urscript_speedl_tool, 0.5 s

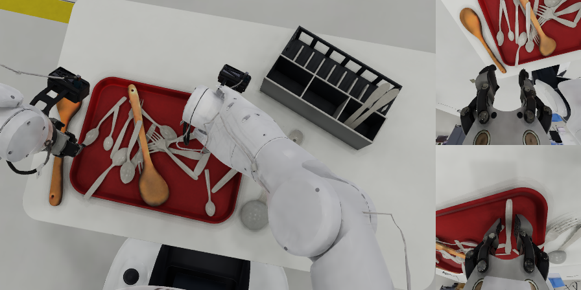R 11 983 219, 8 99 15, 89 0 -45, 27. L -301 803 142, 3 100 7, 88 0 -48, 45. Camera 998, 0 99 17, 100 0 0

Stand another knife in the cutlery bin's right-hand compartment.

speedl(in_tool([0.000, 0.001, 0.004, 0.00, 0.00, 0.02]), a=5) # right
rq_move(196) # right
speedl(in_tool([0.000, 0.000, 0.000, 0.00, 0.00, 0.00]), a=5) # left
rq_move(158) # left
